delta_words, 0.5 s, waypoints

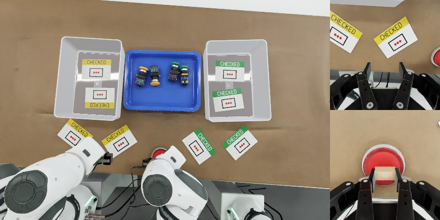R -16 765 -158, 0 100 -1, 100 0 -4, 35. L -240 663 -120, 0 100 0, 100 0 -1, 62. Camera 805, 0 100 6, 100 0 0

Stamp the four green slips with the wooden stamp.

R left 2 down 9 away 2 tipaway 0 open 28 L left 1 away 1 tipaway 0 open 1
